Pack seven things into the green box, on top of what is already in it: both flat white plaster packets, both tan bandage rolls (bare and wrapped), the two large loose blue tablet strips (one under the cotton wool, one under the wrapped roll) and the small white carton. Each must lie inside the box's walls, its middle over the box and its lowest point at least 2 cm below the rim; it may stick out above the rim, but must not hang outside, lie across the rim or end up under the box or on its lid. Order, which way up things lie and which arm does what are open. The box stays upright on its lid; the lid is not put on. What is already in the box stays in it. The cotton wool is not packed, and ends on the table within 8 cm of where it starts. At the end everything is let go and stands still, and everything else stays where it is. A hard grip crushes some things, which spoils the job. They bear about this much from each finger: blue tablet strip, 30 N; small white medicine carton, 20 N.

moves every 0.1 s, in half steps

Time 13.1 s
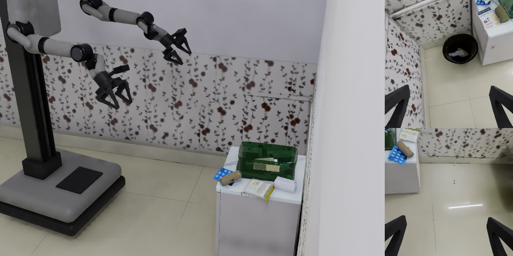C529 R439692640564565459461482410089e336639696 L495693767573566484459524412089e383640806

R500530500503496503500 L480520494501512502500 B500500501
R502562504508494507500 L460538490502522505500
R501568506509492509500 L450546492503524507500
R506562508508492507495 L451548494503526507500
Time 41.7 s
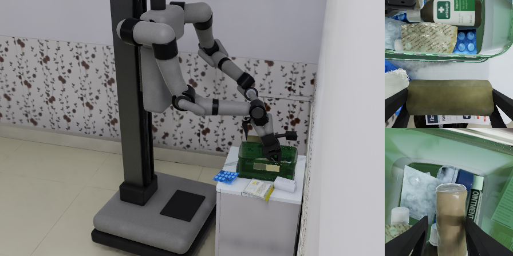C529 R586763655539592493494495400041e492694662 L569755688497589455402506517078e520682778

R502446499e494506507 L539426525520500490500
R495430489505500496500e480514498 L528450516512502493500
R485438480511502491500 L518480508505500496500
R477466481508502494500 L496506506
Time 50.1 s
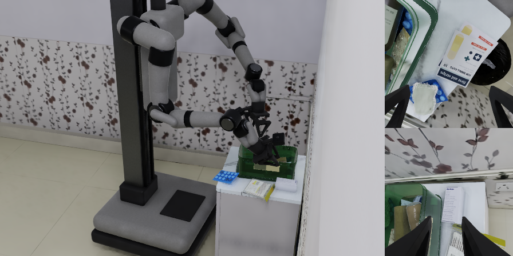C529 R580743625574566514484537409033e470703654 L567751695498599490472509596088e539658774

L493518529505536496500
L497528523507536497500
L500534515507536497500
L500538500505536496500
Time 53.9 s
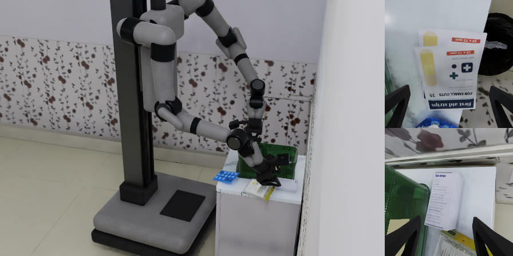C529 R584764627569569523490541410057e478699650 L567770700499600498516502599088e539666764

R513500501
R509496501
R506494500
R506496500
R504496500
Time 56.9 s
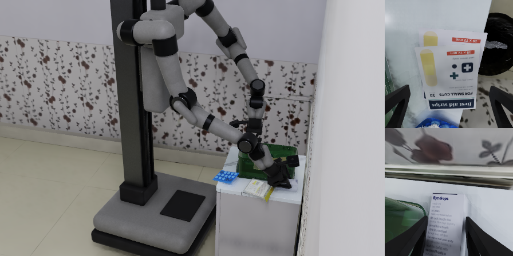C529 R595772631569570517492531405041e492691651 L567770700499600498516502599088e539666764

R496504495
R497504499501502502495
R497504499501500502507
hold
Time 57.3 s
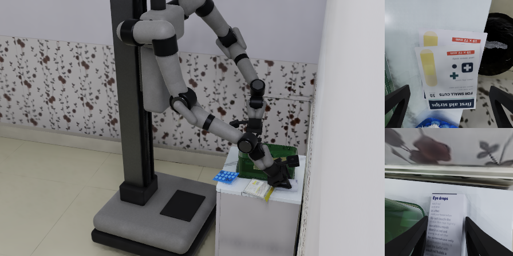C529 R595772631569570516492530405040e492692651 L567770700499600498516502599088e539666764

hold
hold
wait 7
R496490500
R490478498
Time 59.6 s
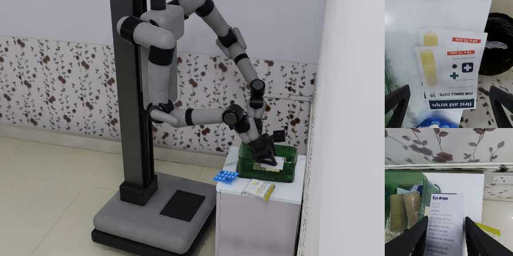C529 R578743627567573513486529405040e470702652 L567770700499600498516502599088e539666764

hold
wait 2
R514498524493498499506 L501508502
R530496551488496496500 L500516504
R536494572490492496500 L500520504503500501500
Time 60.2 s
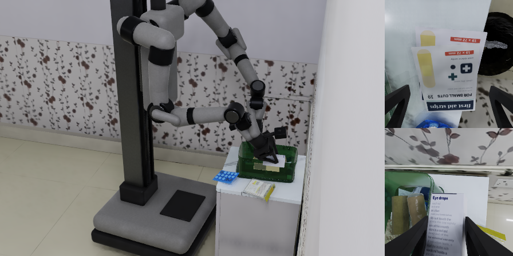C529 R581743633568573510488524404040e471702654 L567772700499600499516501599088e539667763

R538492566490494498500 L496520502
R535494559488496498500 L498516496
R537494563488496498500 L498516496
R538498560490496496500 L499516498
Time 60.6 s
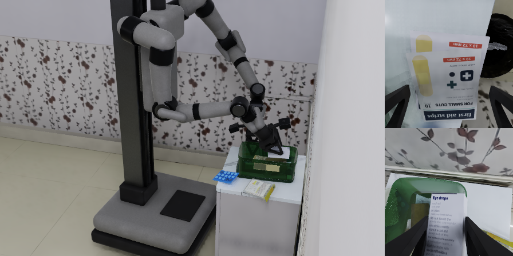C529 R587743646568573507491517402039e475702659 L567775701499600500516500599088e539669762

R538510560490496496500 L499514498
R529514549490496498500 L499510498
R521530535 L498508496
R518548518 L499508498
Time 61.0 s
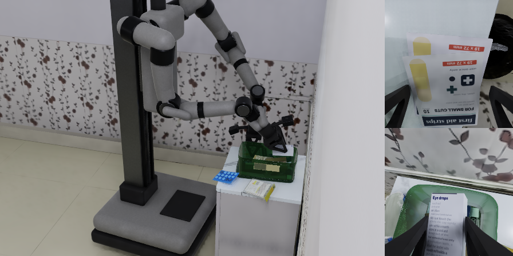C529 R593748655569572505494513401039e478701662 L567777700499600500516500599088e539670761

R509554511 L499506498500500500495
R504544505 L500504500500500500495
R505520496500502500514 L500502500500500500492
R504504498500500500512 L500502500500500500492
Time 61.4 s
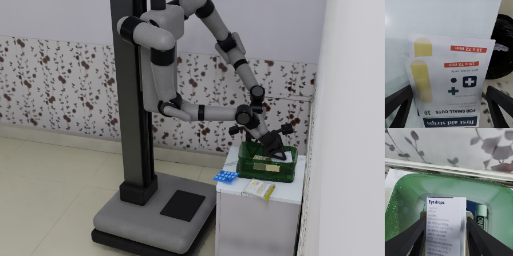C529 R593756656569573505493513401047e479701664 L567777700499600500516501599080e538670760

R504494500499500498508 L500502500500500500492
R504496500 L500502500500500500492
R504472500 L500490500500500500492
R504444500 L501480502499500498495
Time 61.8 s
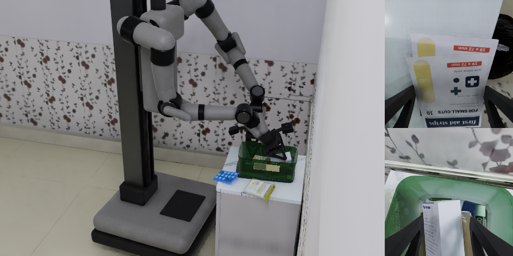C529 R593753656569572505493513401050e479701663 L566776699499600499516501599075e538669761

R483450479496488506500 L503456497498500494495
R461474462493478514500 L507442501499498492506
R456496457493480514500 L512450504499498492500
R457498459493480514508 L512446504497498493500
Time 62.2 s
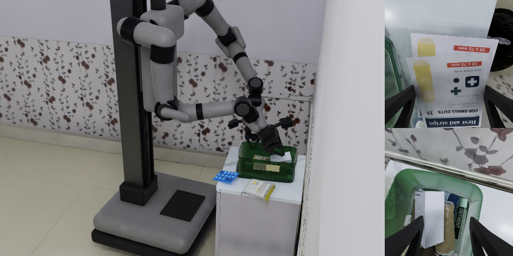C529 R587747649563577509504508400052e476700653 L566767698503600496517503599075e539664767

R453496459493476516508 L507436501496498491500
R462494460492480512505 L508442499496498491500
R461496462493480514505 L513440501498498490500
R453498465496476517505 L508434503498498490500
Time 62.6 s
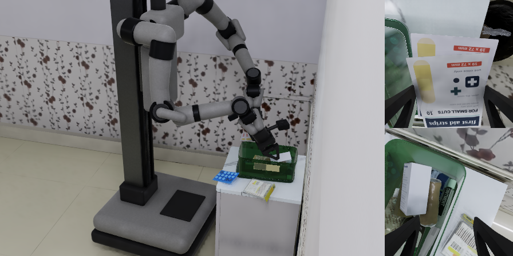C529 R579746641554583513517505402060e472696641 L567755696509599493517506598075e539658772

R459498463495480513500 L506442500496498491500
R459496454492480512505 L508470503
R455498464493478516505 L502496510
R459496463493480514500 L497502510
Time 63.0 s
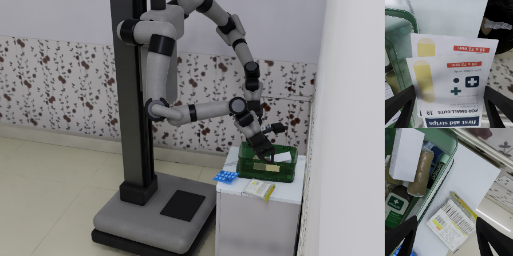C529 R571745632545588515530501405065e469689629 L568749696513599491517507598075e539655775

R477496477497490508500 L499500507
R480498489499490507505 L499500507
R478500494500488506505 L500500504
R477500486499488507500
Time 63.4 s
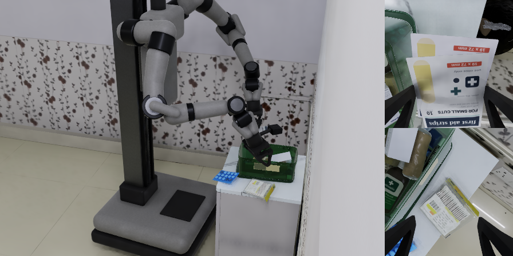C529 R567745628539591516537500407068e467684623 L568749697513599492516506598075e539654775

R483498485498492505500e496474474
R489498494500492504500
R490500491500492504500
R486502486498494505500
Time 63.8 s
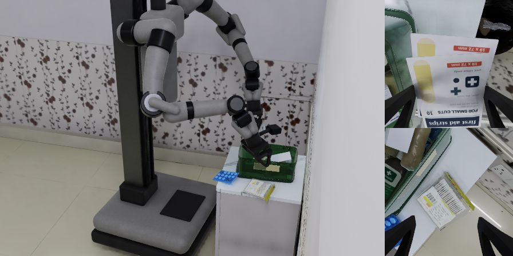C529 R565744626537592516541500409068e467680619 L568749697513599492516506598075e539654775

R484502492500494504500
R486502497500494504500
R492502501
R498500505
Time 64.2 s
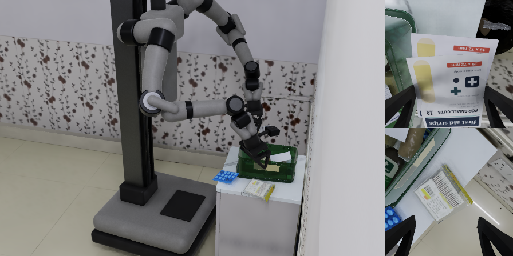C529 R563744624535593516543499410068e466678617 L568749697513599492516506599075e539654775

R498502505
R498502505
R498502505
R499502503
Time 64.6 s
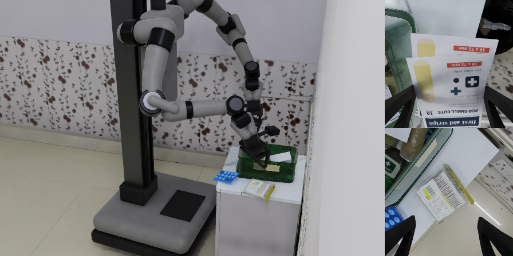C529 R563744624534593517543500410068e466678617 L568749697513599492516506599075e539654775

hold
hold
R487502499496488502500 L497496471501502497500
R478502498490478502500 L495492441502504495500
R473502492488478503500 L491490421500506494500
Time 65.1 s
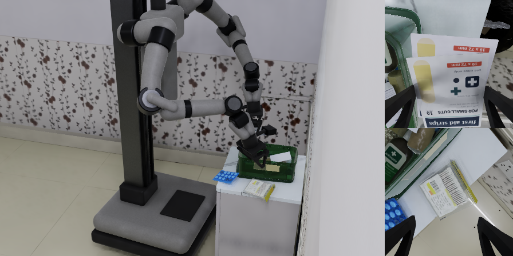C529 R560745625531593517552498415068e464675615 L567748691514599493517504599075e540656772

R476498488487478501507 L494488416499508492500
R476500488486476502507 L499490423501506491500
R477500490487476501500 L498490425501506493500
R477500492487476501500 L494494422500506494500
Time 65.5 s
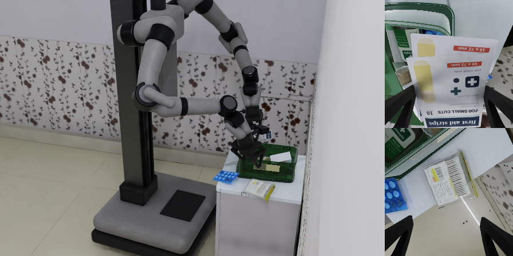C529 R555745624527595514566492425074e462669611 L566746677518598494520502598075e542661762

R474500489486476502500 L498500421501506491500
R477500492488478503500 L497502430501504491500
R475498491487474501506 L492528445
R472498490486468502506 L492560460
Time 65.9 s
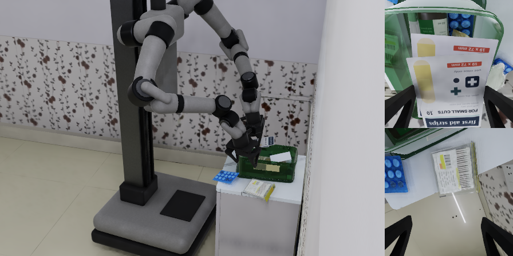C529 R550745624524597511579487440077e459663608 L567749666524597495522500598075e542666752

R477500492488480503500 L491554478
R479500491487480501500 L490546480
R477498496485470500500 L494548474
R468502500484464502507 L494556485
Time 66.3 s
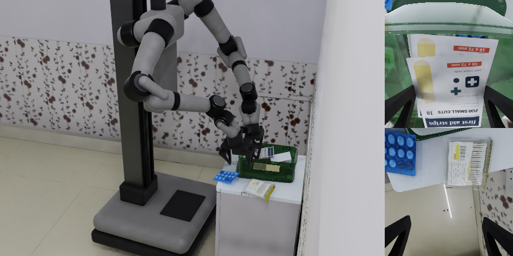C529 R544745623520598506589484458080e457657606 L566759663524597495521500598075e540671746

R470502500482464503507 L490552491
R474500504483464501507 L494526492498502501514
R477500507483464501500 L493512494499502503508
R479502511483466501500 L496504495
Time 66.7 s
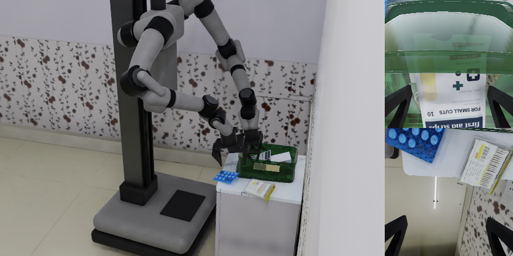C529 R538746625518598499597482485087e455653605 L566764663523597495522500598084e539673744

R481502517483466501500 L498504494
R483502522485464500500 L497478493
R485502526485464500500 L497452493
R489502526485466500500 L507434506495498498500
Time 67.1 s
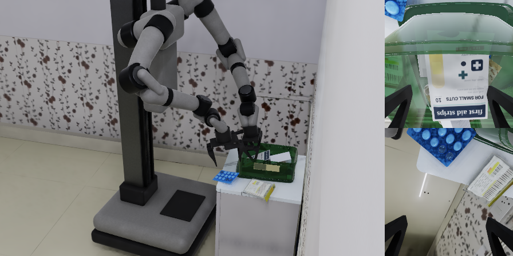C529 R534747630518598493598483512087e454651605 L564757661522597492523502597084e540671746

R492502529485468500500 L521434526494494496500
R498500522488478498500 L523458534497494497500
R503500529492478497500 L531486548493488494495
R504500531490474497500 L537498558484482493495
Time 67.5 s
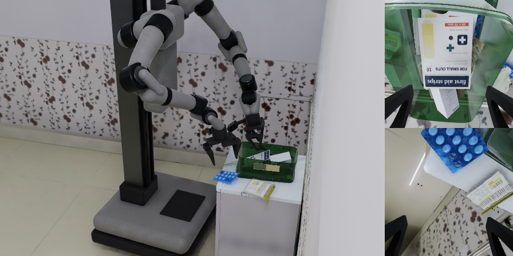C529 R532748634519597487594485531087e455650605 L569749666525596487518508598080e541667755

R500502532491476499500 L537506563485484495494
R503502533491476499500 L535510568488484496492
R503502533490474498500 L537504565482482494493
R502502532490476498500 L534504557484484493500
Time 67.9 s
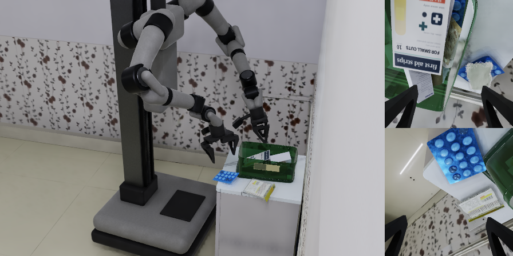C529 R530749640522596484587488548087e456652606 L576749678530593479507520598071e539664767

R500504530490476498500 L536510565487484495494
R503504533488472498500 L535506563482484494495
R501506530491476499500 L532506556487486495500
R502510532488474498500 L532526547490486496500
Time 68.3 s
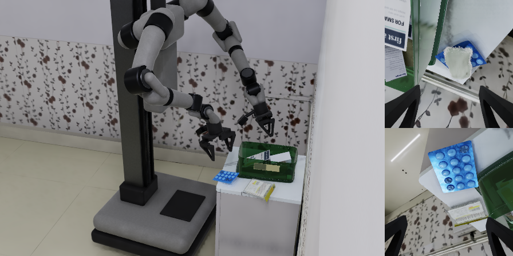C529 R530750646525595481577492564087e458653607 L583750689536589473498529596065e536662775

R503516533486468497500 L538538534488488496500
R507538532487464499500 L536554520493490499500
R513550521487468499500 L529556503496496500500
R515536509492480497500 L509534481
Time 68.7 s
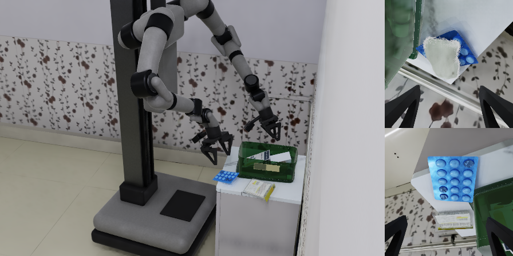C529 R530757650529593476561501579087e462658609 L591758694540587472492534594065e535667774

R512528513499490498500 L501520482
R512532508 L504514488
R512534504 L504516494
R517524504501496497500 L500514494
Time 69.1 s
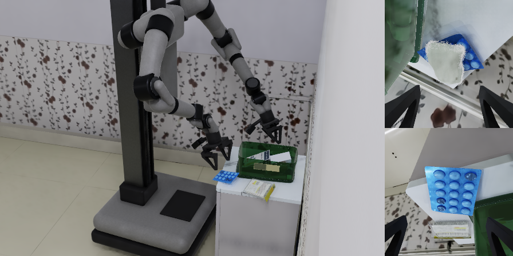C529 R531763650529593476559502581087e464661611 L591761692540587471492535593065e535669772

R517518504 L500512494
R516516507 L501510493
R513516505 L501510493
R513514505 L500510494
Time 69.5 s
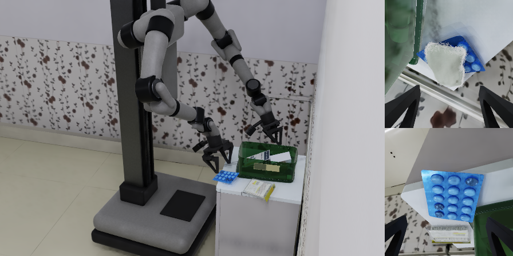C529 R532766650529593476558503581087e465663612 L592762691539587471492535593065e535670770

R514512503 L500510494
R515512505502498495500 L500508496
R511508506 L498506494
R509502507 L498504496
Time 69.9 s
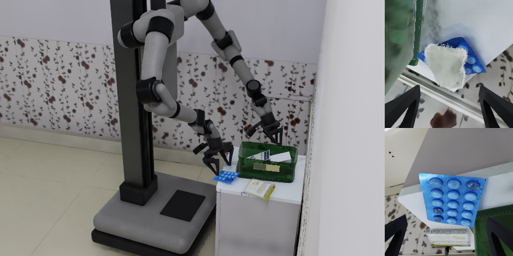C529 R532768649530593477558502582087e466665613 L592763691539587471492535593065e535671770

R511498506 L497506497
R511498506 L497504497
R511498506 L498504496
R511498506 L499504498
R508500503
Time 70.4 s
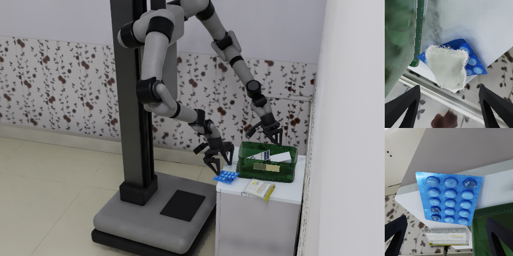C529 R533768650531592477557501582087e466665613 L592763691539587471492535593065e535671769

R505500502
hold
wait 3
R497518499 L504514494
R497534497501498502500 L508524488
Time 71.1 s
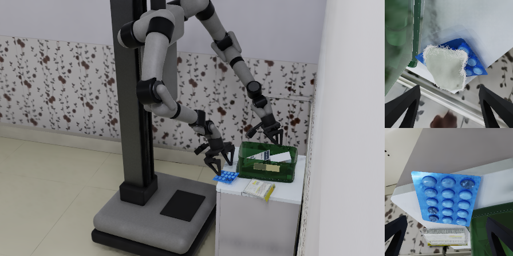C529 R533770650531592478557500582087e466666613 L593765691540587471493535594065e535672768

R497536497 L509534485
R502526499 L510536483
R505518502 L509528485
R503516501 L505520487
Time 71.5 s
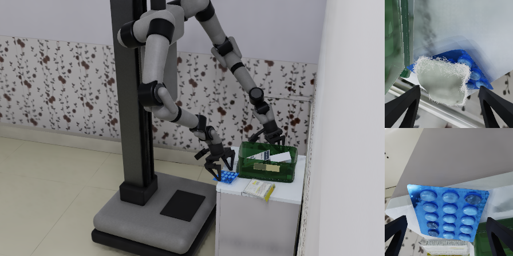C529 R534774649531593478557500582087e467669615 L595771689539587471492534594065e535676762

R500514500 L504512490
R500510500 L504510494
R498506501500500500495 L502506495500500500495
R498504501500500500495 L498504496500500500495
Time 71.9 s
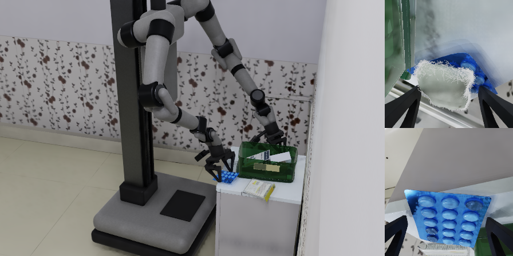C529 R534776649531593478557500582085e467670616 L597772688540587471492535593062e535677760

R498504501500500500492 L496504500500500500492
R499502498500500500492 L496504500500500500492
R500502500500498500492 L497502499500500500492
R499500498500500500492 L497502499500500500492
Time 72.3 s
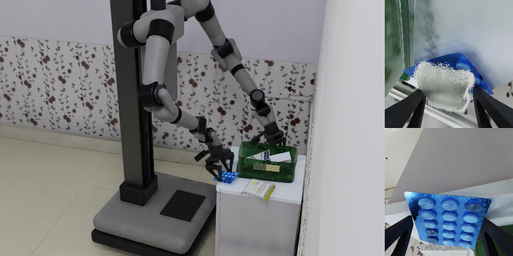C529 R534776649531593478557500582074e467669615 L596772688540587471492535593050e535677760

R498488494500500500492 L497502499500500500492
R493476492500500500492 L497502499500500500492
R493458488500500500495 L495482504500502511492
R495448483499500503495 L491462510499504524492
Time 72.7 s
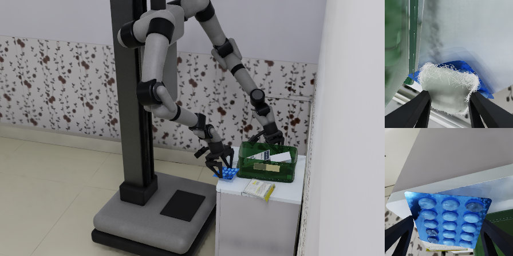C529 R534770649533592480556498583073e466666613 L593771686533589469492535593038e535676761

R501438476497502503506 L496462517498500527492
R505434474 L506474526500492522494
R502440478 L494488522500490522495
R500440478 L485494517500490522495
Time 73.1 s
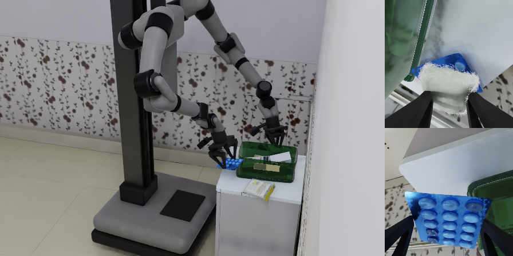C529 R537757645533592479557498582073e465656609 L591767689519593469482534592035e537672763

R499438477 L485494517500486522495
R502440478 L490496517500486522506
R498468484 L486498519499482524500
R493492492 L479502522500476526500
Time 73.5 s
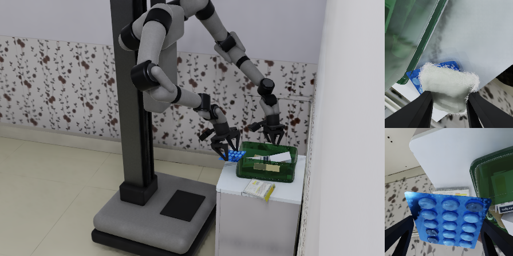C529 R539747642533592479556499583073e463649607 L587766691506595469467531589035e537672765

R488504498 L474506526500470526500
R489504500 L475506523499468524500
R489504500 L479510522500468522500
R489504500 L480516521500468522500
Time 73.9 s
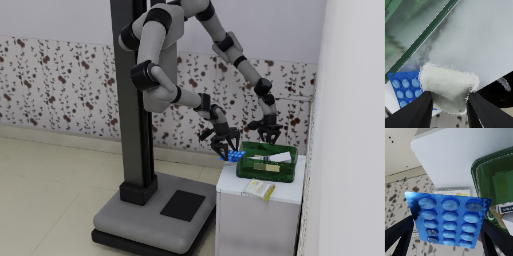C529 R538747642533592478557500582073e463649606 L582768694497595468444525579035e535673768

R494502500 L487528516500474515500
R496502500 L496540512500480506500
L501530508501486502521
L496516506503494501521
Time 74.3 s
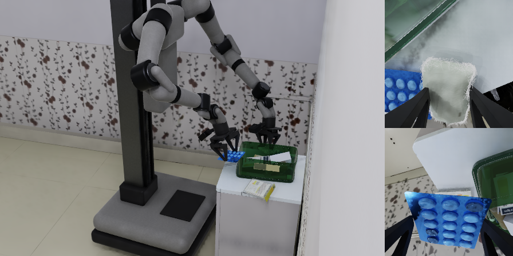C529 R538747642532592478557500582073e463649606 L581772695496595468434522572048e533676768

L496506506503498501513
L503500503
L505470507500498500500
L505440511500494500500
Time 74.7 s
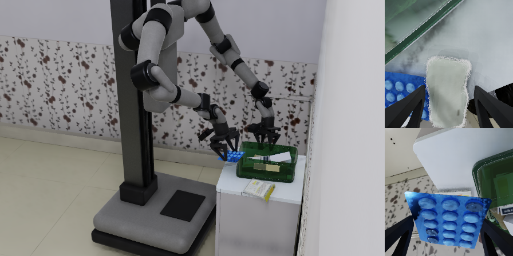C529 R538747642532592478557500582073e463649606 L580769695496594467433522571054e533675769

L505438517
L517456519501480502512
L517472515499466507512
L514480507497462508516
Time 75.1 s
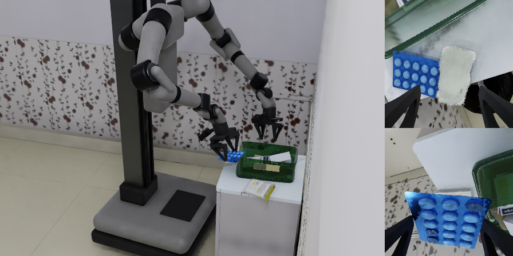C529 R538747642531592478557500582073e463649606 L582760696500594466422521559067e533671775

L513484505496460506510
L512488504494460507513
L513492501494460507509
L513496501496460506511
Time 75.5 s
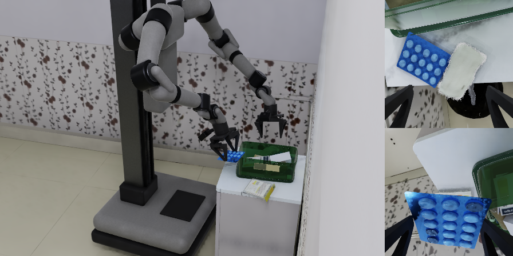C529 R538747642531592478557500582073e463649606 L586758697506593464408519534083e531672776

L509498496494460507507
L508498488492460507500
L507500486492462507500
L505502487494462507500
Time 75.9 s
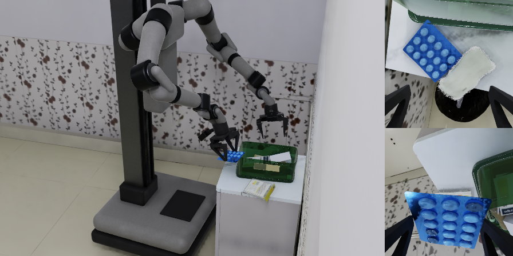C529 R538747642531592478557500582073e463649606 L588758697513592463401516505087e528677775

L505504487494460507500
L504506483492460507500
L504506483492462507500
L502506484492462507500
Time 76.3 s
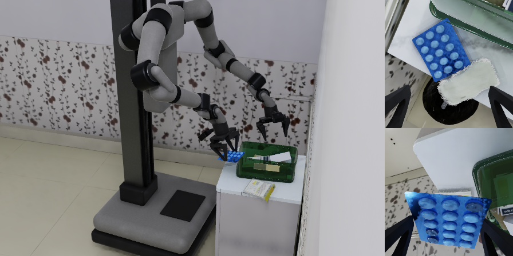C529 R538747642531592478557500582073e463649606 L590759695520591464403512477087e525684770

L504506483492460507500
L504508483492460507500
L502508484492462507500
L502512484493462509500
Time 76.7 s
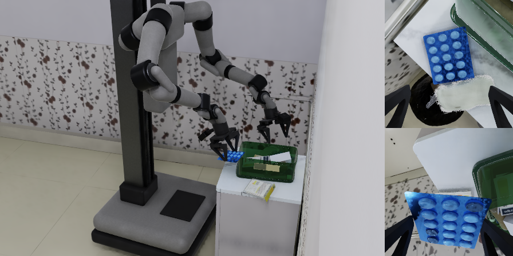C529 R538747642531592478557500582073e463649606 L593759693526591467413507450087e520691762

L503516486493460509500
L502524484494474507500
L498530484495488504500
L501528491499494503500
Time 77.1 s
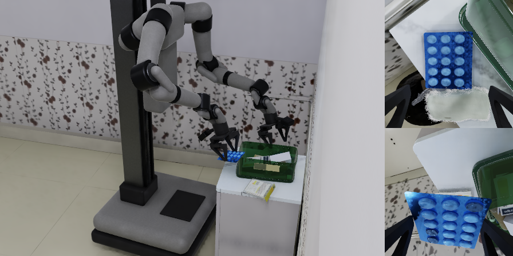C529 R538747642531592478557500582073e463649606 L593764691527591469422502437087e517696754

L506520493e504500490
L508514494
L511510495497498499500
L509508490497496499500
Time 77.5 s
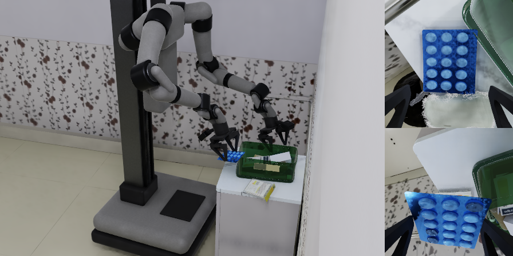C529 R538747642531592478557500582073e463649606 L593768691527591470423502436087e517696752

L507510491
L508510493
L507504497
L509498501
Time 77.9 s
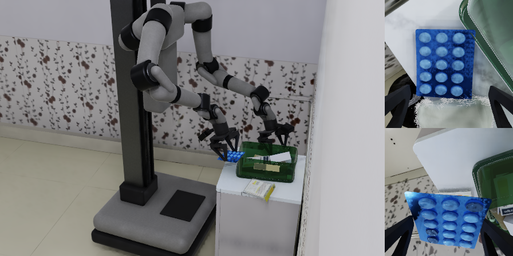C529 R538747642531592478557500582073e463649606 L592770690527591469424500435087e517696751

L511494500
L511494500
L511494500
L511494500
L508496499
